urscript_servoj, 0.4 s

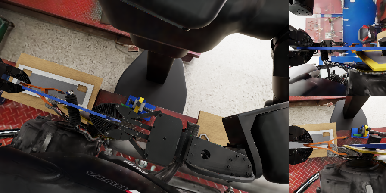R joints -11 -164 34 -145 -63 -9 34, 235 -326 454, 4 15 -99, 100 -9 3, 11. L joints -19 36 -10 -152 -118 -54 33, 250 -60 588, -3 -99 -10, 100 -3 1, 5. Camera 246 31 926, -16 -5 -99, -30 95 0
servoj([-0.1941, -2.8561, 0.5863, -2.5376, -1.1010, -0.1510, 0.5866]) # right
rq_move(229) # right
servoj([-0.3320, 0.6326, -0.1752, -2.6469, -2.0609, -0.9467, 0.5810]) # left
rq_move(242) # left

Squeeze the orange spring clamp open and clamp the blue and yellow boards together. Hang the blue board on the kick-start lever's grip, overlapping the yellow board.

servoj([-0.1855, -2.8496, 0.5682, -2.5263, -1.1093, -0.1501, 0.5825]) # right
rq_move(255) # right
servoj([-0.3323, 0.6331, -0.1780, -2.6443, -2.0589, -0.9456, 0.5793]) # left
rq_move(255) # left
